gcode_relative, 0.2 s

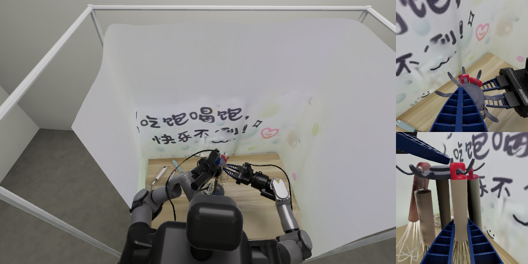R 468 -118 320, 40 91 -7, 91 -41 0, 17. L 457 -68 413, 76 -48 -44, -54 -84 0, 0. Camera -106 18 1350, 62 3 -78, 7 -100 2

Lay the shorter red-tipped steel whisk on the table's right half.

T1 G91 G1 X-0.5 Y0.5 Z0.5 A-0.1 B0.1 C0.1 S0.0
